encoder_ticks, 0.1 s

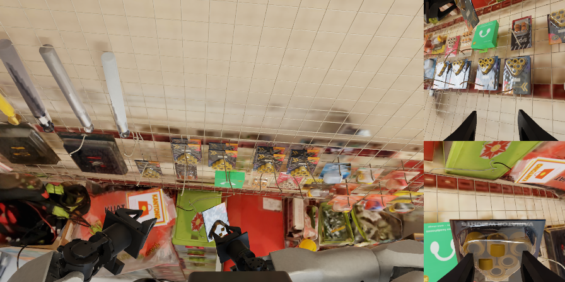R joints -54 -49 90 144 90 9 68, 363 19 334, 69 44 -58, -45 88 14, 42. L joints -31 81 69 -152 -23 -54 51, 320 204 622, 61 -44 -66, 54 84 -7, 40. Camera 79 53 1434, 49 -1 -87, 0 -100 1
1429,1487,3075,3687,3076,2153,2826,42,1691,2968,2830,320,1783,1433,2623,40

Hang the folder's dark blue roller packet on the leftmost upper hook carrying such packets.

1411,1481,3081,3699,3141,2180,2765,15,1481,2966,2997,330,1610,1428,2420,40
